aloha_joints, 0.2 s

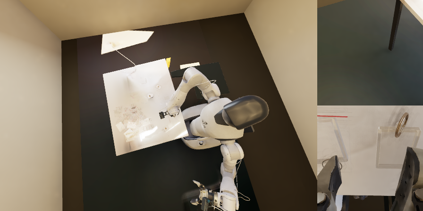R joints -131 74 112 -114 77 27 34, 345 -173 49, 0 -1 -100, 10 -100 0, 52. L joints 102 -56 -153 -122 0 -29 -80, 351 449 322, 89 -36 -27, -37 -93 1, 126. Camera 505 16 1307, -4 -22 -97, -98 18 0
[1.773, -0.969, -2.674, -2.124, 0.007, -0.509, -1.401, 1.00, -2.295, 1.287, 1.963, -1.995, 1.348, 0.478, 0.599, 0.41]

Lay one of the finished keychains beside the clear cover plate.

[1.773, -0.969, -2.674, -2.124, 0.007, -0.509, -1.401, 1.00, -2.323, 1.343, 2.021, -1.933, 1.374, 0.496, 0.620, 0.41]
